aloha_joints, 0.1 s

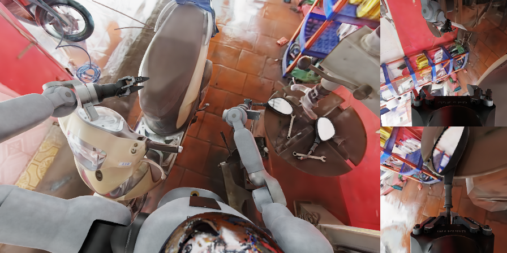R joints -44 81 3 77 79 33 63, 648 -259 6, 63 -43 -65, -73 -6 -68, 9. L joints 81 39 -6 -109 20 -21 -39, 501 264 334, 58 -72 -39, 2 49 -87, 75. Camera 95 34 962, 36 4 -93, 12 -99 0
[1.421, 0.674, -0.107, -1.897, 0.348, -0.360, -0.675, 0.74, -0.773, 1.422, 0.059, 1.350, 1.371, 0.569, 1.105, 0.09]

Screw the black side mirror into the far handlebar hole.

[1.401, 0.672, -0.088, -1.902, 0.379, -0.371, -0.703, 0.34, -0.784, 1.408, 0.051, 1.440, 1.366, 0.551, 1.116, 0.00]
